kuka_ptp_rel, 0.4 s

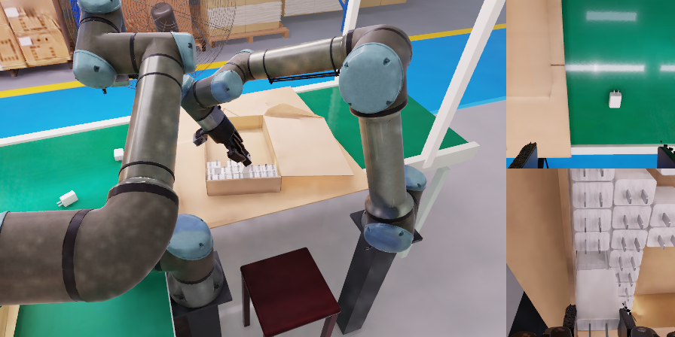R joints 135 -71 92 -81 -105 154, 282 64 159, -14 -53 -84, 97 -25 -1, 34. L joints 74 -126 112 -103 -82 -14, 373 377 417, 47 2 -88, -1 100 2, 88. Camera -547 330 906, 70 -24 -67, -32 -95 1

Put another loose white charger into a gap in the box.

R: PTP_REL {A1 0.01, A2 0.29, A3 1.10, A4 -1.38, A5 0.00, A6 0.02}
R: GRIP(0.0)
